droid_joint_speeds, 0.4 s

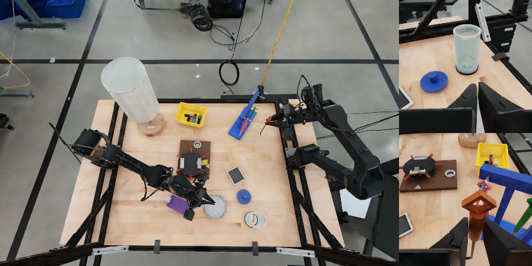R joints -73 45 39 -52 -51 -51, 131 -284 208, 9 84 -54, 99 -12 -2, 12. L joints -20 109 61 25 -1 0, -193 -38 148, -32 -86 -40, -94 35 1, 0. Camera -253 6 932, 41 1 -91, 1 -100 -1

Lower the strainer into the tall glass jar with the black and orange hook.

[-0.21, 0.23, -0.19, 0.65, 0.13, 0.33, 1.00, 0.00, 0.00, 0.00, 0.00, 0.00, 0.00, 1.00]
